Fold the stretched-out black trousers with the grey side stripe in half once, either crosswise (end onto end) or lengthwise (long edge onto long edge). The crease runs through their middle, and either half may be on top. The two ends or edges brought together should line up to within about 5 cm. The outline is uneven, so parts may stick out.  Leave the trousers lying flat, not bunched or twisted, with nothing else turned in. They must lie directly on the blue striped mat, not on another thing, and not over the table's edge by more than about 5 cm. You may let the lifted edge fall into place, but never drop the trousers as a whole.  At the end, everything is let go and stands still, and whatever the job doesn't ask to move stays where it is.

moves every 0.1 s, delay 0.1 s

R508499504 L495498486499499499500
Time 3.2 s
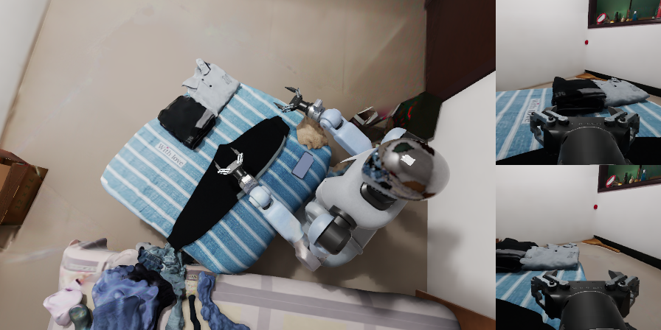C578 R541820413421525555557501582103e668817312 L470819335439526575577499564104e579817215

R516497508 L489496472498499498500
R514497508e524493517 L489495475e486491473
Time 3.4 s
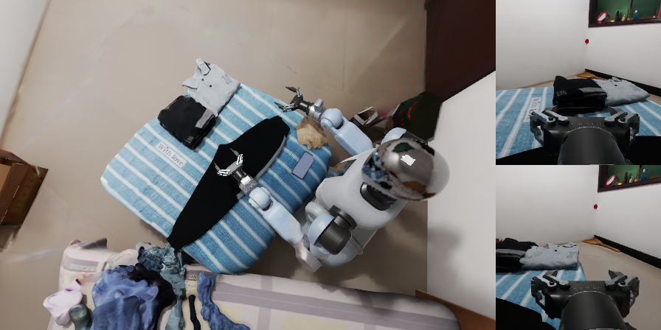C578 R544820415421525555557501582103e670816313 L468819330439528574577499564104e578816211

R515496507e528490521 L489495475498499499500e483488469
R518497507 L490497470497499499500
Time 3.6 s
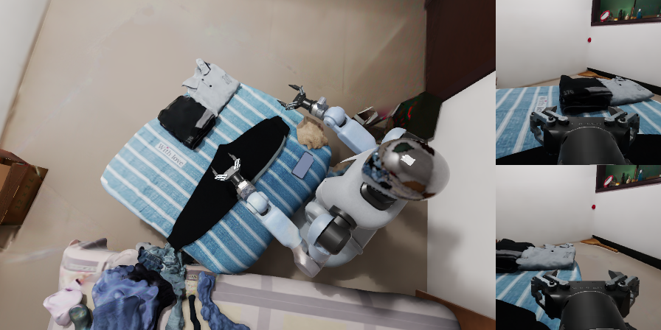C578 R546819416421525556558501582103e674815315 L466818326439528574576498564104e576814208

R522496511 L487495465497498499500
R515496508e518492509 L491497476
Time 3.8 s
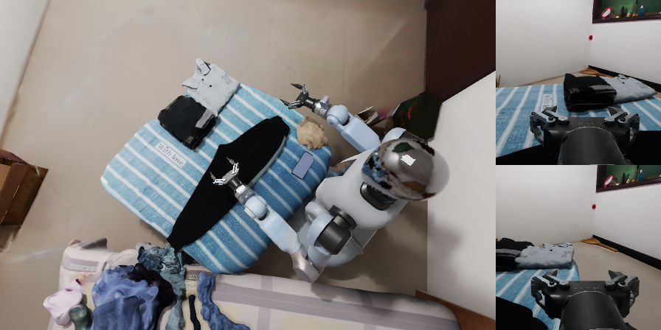C578 R551818418421525555557501582103e679813318 L464818318438531572576499565104e574812202

R516496508e520490511 L490496475499499499500e492488478
R519496508 L489498470498499498500e491485473
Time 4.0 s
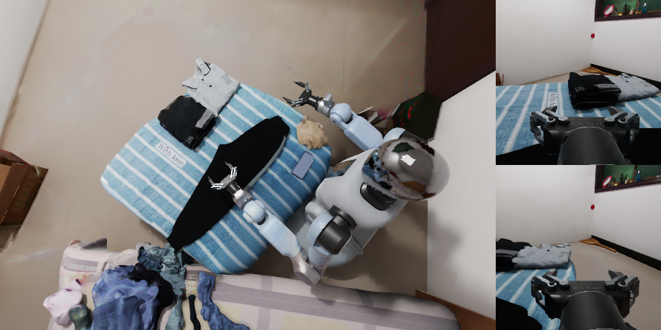C578 R554818420420525555557501582103e682811320 L462817314439532572576497565104e573810198

R522496511 L485497463497498499500
R515497508 L491498476
